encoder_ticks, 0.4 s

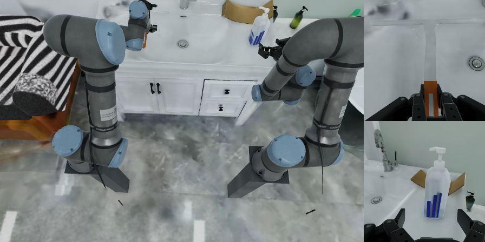R joints -83 -125 -138 61 102 -5, 575 -411 116, 87 31 -37, 34 -94 0, 88. L joints -98 -121 -105 -18 97 -6, 674 203 49, 44 6 -89, 0 -100 -6, 22. Camera -299 -27 1120, 40 1 -92, 4 -100 1
1098,621,475,2744,3212,1985,88,934,669,848,1846,3148,1977,22

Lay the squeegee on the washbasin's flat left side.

1098,621,475,2744,3212,1985,88,1109,666,809,1935,3097,2153,0
